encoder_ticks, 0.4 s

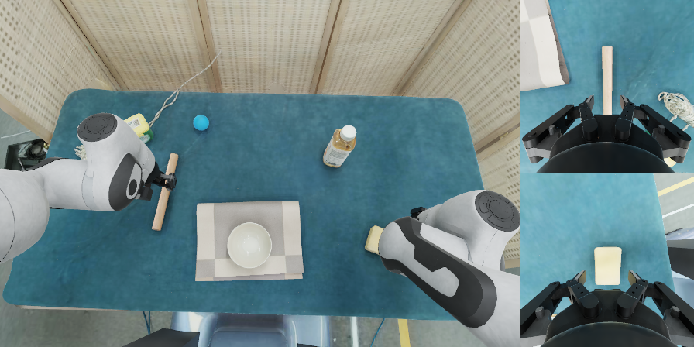R joints -14 3 -4 -153 0 155 45, 400 -378 95, -1 0 -100, -96 30 0, 85. L joints 17 14 -12 -139 4 153 139, 488 293 76, 0 -1 -100, 2 100 -1, 55. Camera 256 -20 862, 36 3 -93, 10 -99 0
1891,2078,2004,312,2044,3812,2560,85,2242,2212,1916,466,2096,3788,3624,55

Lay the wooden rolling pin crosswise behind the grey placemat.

1891,2078,2004,312,2044,3812,2560,85,2226,2235,1930,485,2116,3789,3598,55
